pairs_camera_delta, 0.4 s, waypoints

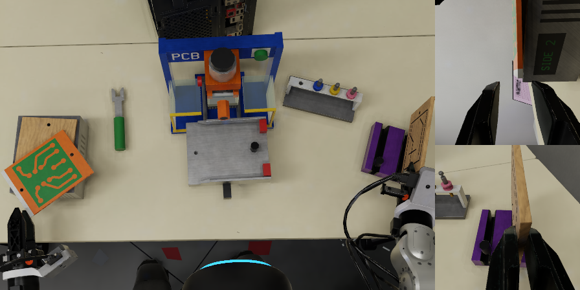R 333 40 848, 24 -73 64, 97 23 -9, 6. L -337 121 860, -15 -95 28, 0 28 96, 29. Camera 938, 0 -28 -96

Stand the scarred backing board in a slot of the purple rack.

R: position x=+4 y=+4 z=+10 rotation rx=-2.0 ry=-0.9 rz=+3.7 grip=-6 | L: position x=-1 y=+0 z=+0 rotation rx=+0.1 ry=-0.3 rz=-0.2 grip=+1
